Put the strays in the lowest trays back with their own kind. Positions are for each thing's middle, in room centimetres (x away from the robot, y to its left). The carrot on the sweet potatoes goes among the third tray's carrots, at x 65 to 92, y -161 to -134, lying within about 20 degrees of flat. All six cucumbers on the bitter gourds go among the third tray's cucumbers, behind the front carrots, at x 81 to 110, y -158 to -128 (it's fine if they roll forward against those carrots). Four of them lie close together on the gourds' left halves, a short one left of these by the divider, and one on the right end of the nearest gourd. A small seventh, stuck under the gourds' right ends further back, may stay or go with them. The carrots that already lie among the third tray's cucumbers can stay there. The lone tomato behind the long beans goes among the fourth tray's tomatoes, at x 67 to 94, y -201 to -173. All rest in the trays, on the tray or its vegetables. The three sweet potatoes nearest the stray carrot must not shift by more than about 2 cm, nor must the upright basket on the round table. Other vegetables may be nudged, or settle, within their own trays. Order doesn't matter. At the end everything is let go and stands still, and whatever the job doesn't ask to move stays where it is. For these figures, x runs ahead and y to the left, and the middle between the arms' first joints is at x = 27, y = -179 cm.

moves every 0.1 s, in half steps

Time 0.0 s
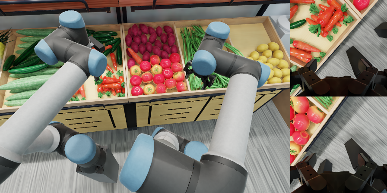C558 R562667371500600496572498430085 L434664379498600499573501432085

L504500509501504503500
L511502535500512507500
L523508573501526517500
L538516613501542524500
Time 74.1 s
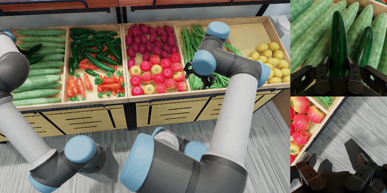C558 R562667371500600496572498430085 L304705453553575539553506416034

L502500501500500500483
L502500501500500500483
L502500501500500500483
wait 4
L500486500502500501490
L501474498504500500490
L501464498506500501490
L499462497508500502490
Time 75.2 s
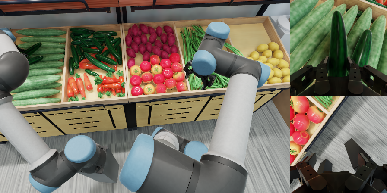C558 R562667371500600496572498430085 L305703453553574540553508416034

L498464496506500501490
L499464494515500502490
L497462493524500503490
L497466493526500504490
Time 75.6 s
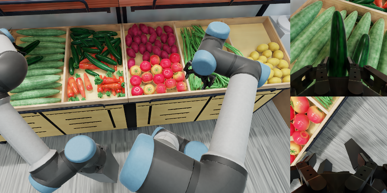C558 R562667371500600496572498430085 L305697452552571548553517417034

L495464492524500503490
L498464492526500504490
L497464489524500503490
L497464489526500504490
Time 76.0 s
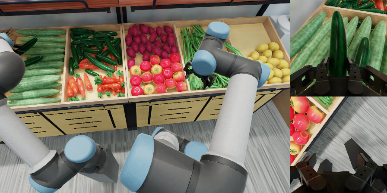C558 R562667371500600496572498430085 L305692451551564557552530420034

L496462491526500504490
L498464492524498503490
L497476493513498501490
L496488495
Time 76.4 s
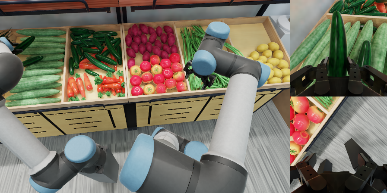C558 R562667371500600496572498430085 L305688450550558564552539424034

L497492498
L497492498
L497492498
L497492498
L498494499
L498496499
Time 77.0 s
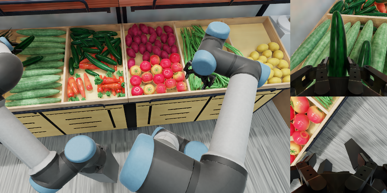C558 R562667371500600496572498430085 L305688450550558565552540424034

hold
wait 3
L510500504501504503490
L539504512503512511490
L581508524504524521490
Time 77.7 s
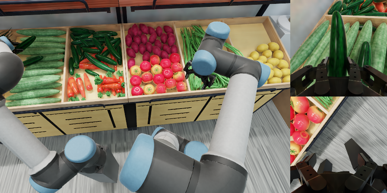C558 R562667371500600496572498430085 L306687450550558564550541424034

L627514534506536532490
L660518533508548540490
L688526527512558545490
L703528514515564549490
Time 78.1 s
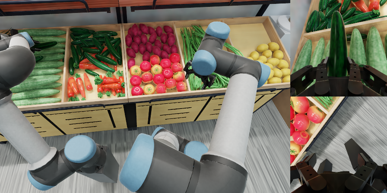C558 R562667371500600496572498430085 L337691456552568552511555417034

L711532501516570550490
L706530486517572548490
L696532472518572547490
L677532461518568544490
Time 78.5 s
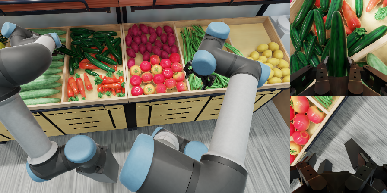C558 R562667371500600496572498430085 L373696454549579537459559430034

L653530453516562538490
L623526453513554532490
L590522461510542522490
L556516474505526515490
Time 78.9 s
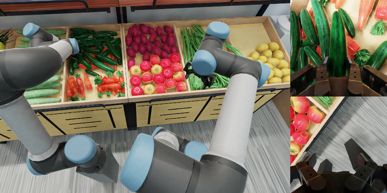C558 R562667371500600496572498430085 L394699446545585529430553453034

L526510488503512507490
L509504496
L503504499
L501504498
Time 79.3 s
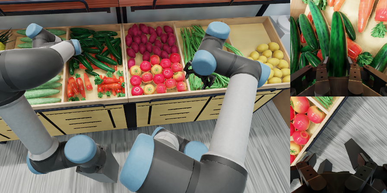C558 R562667371500600496572498430085 L396700445544585528427552456034

L501506498
L501504498
L501504498
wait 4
L500512500492500498490
L500524500487502494490
L498530499484502492490
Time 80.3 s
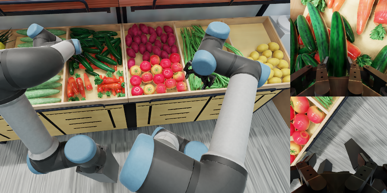C558 R562667371500600496572498430085 L396702445545586525428551454034

L498524499485502493490
L497516501490502496490
L499510502
L499506502500500500516
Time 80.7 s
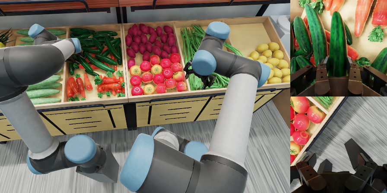C558 R562667371500600496572498430085 L396706445548586518428550452034

L499502502500498500516
L497500501500500500516
L497500501500500500508
hold
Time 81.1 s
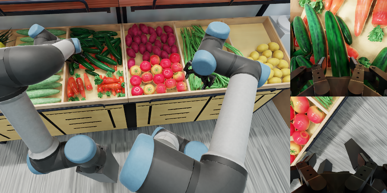C558 R562667371500600496572498430085 L396706445548586519428550452050

hold
hold
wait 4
L497488498
L492478498
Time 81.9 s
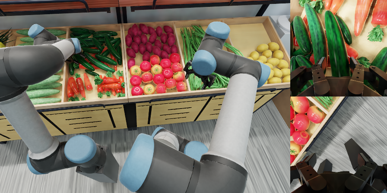C558 R562667371500600496572498430085 L395706445548586519428550452050

L489468495
L488466497
L489462495
L489464495
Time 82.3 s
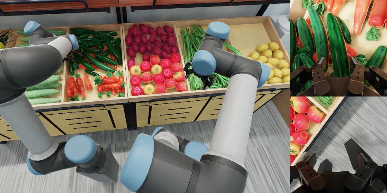C558 R562667371500600496572498430085 L393701444548586518428550451050

L492474498
L497486501
L499492502
L500494500
L500494500
L502494501
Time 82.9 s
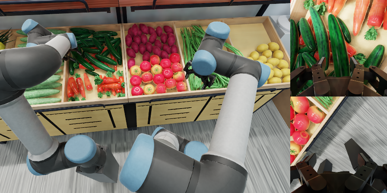C558 R562667371500600496572498430085 L392698443548586519428550451050

L502496501
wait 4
L489500503500496500500
L461498509496484500500
L417498517491466499500
L371500522484448499500
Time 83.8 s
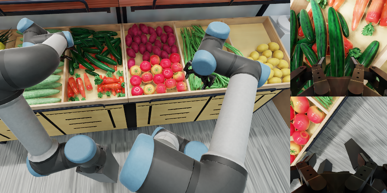C558 R562667371500600496572498430085 L384697446545586522435549441050

L333504519482434498500
L307504512480424497500
L291506500480418495500
L282506488480416495500
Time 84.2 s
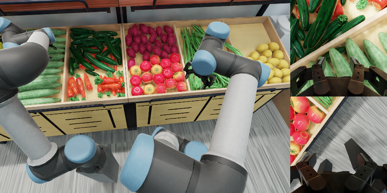C558 R562667371500600496572498430085 L350696448534589531471541414050

L286508474483418494500
L303510465485424493500
L332510460488434493500
L368510463490448494500
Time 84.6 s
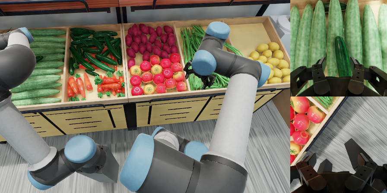C558 R562667371500600496572498430085 L316696442522590537514534407050

L416510472493468496500
L460510485497486498500
L487510494
L497508498
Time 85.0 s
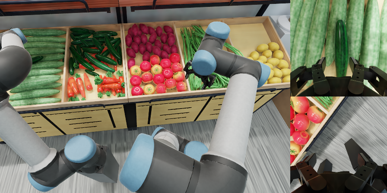C558 R562667371500600496572498430085 L309696440519591537524533408050

L497508498
L498508496
L498508496
L498508499
L498506499
hold
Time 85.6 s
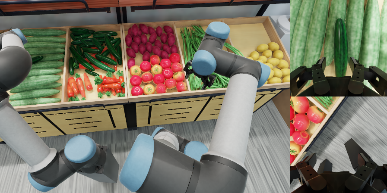C558 R562667371500600496572498430085 L308698440520591537524532408050

hold
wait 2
L503512502494500499500
L505524503487502499500
L507532504480502497500
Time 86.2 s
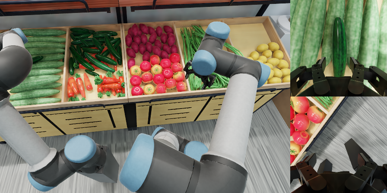C558 R562667371500600496572498430085 L309700440520592532524527407050

L504522505487502499500
L506522506492502498500
L506526509
L508532510
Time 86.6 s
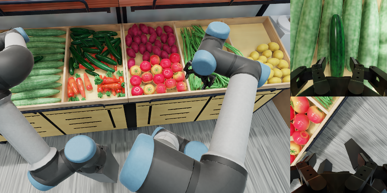C558 R562667371500600496572498430085 L309705440522594527523522405050

L510532511497500501500
L509530508
L507524507
L506516506
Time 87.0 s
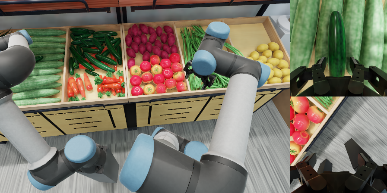C558 R562667371500600496572498430085 L310709441521594526523521405050

L505508503498500499466
L505506503498500499466
L504504500498500499468
L503502502500502500481
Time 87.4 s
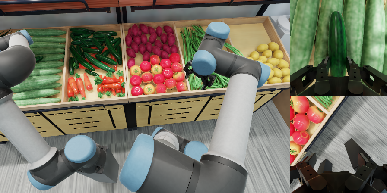C558 R562667371500600496572498430085 L310710442522594526523521405033

L503502502500502500483
L503502502500500500483
L503502502500500500483
hold
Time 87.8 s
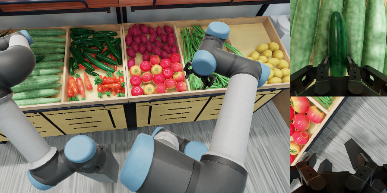C558 R562667371500600496572498430085 L310710442521594526523521405033

hold
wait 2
L500488500503500499490
L500476500504500500490
L500466500507500500490
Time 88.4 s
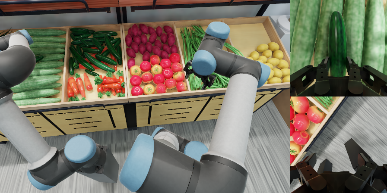C558 R562667371500600496572498430085 L311708442522594527523522405033

L498462499508500502490
L498466499506500501490
L496464500517500503490
L494462501528500503490
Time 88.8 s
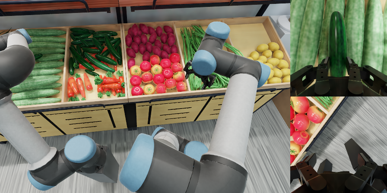C558 R562667371500600496572498430085 L311704442521592533522528407033

L494456501539500505490
L496454502537498504490
L496454500536498506490
L496454500536498506490
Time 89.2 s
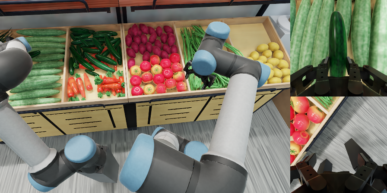C558 R562667371500600496572498430085 L311698443519583553522549415033

L494468499525500506490
L496480500512500503490
L495488497
L497490498
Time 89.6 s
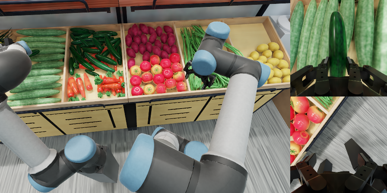C558 R562667371500600496572498430085 L311696443518579559521555419033

L497488498
L497488498
L497492498
L498496499
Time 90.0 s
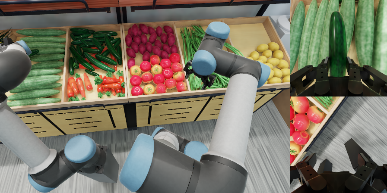C558 R562667371500600496572498430085 L311695443518579559521555419033

L498496499
L500498500
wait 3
L519500514499502502490
L572498547498506508490
L647494589497512517490
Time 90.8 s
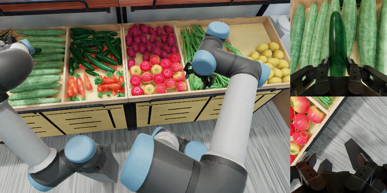C558 R562667371500600496572498430085 L318694447516580558518556419033

L721488618499516525490
L773480621503516530490
L686484575505510519490
L694480559507510519490
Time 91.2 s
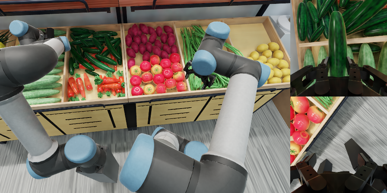C558 R562667371500600496572498430085 L356692465510581558503558419033

L708476548510512518490
L771466547515514521490
L715468524517510515490
L638478508511506509490
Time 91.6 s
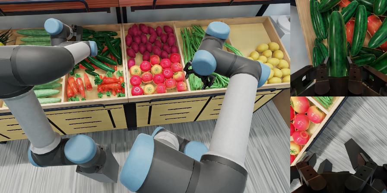C558 R562667371500600496572498430085 L396686472505576564490565424033

L563490501505502503490
L516498501
hold
hold
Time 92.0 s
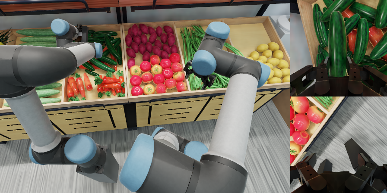C558 R562667371500600496572498430085 L401685472505575565489566425033

hold
L500514500496500500490
L500526500493502500490
L500536500489502498490
L500538500489502498490
